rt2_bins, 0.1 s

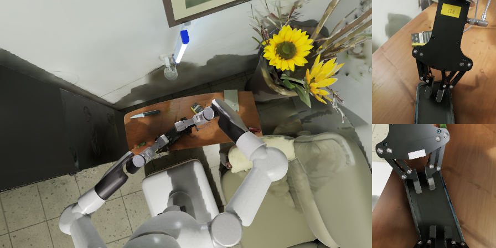R 420 -170 28, -5 70 -71, 100 9 1, 11. L 389 -97 28, 28 -65 -70, -92 -39 -1, 12. Camera 336 -197 1308, 8 -1 -100, -31 -95 -1

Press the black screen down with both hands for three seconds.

0 127 127 134 128 128 128 66 127 129 134 128 129 128 66
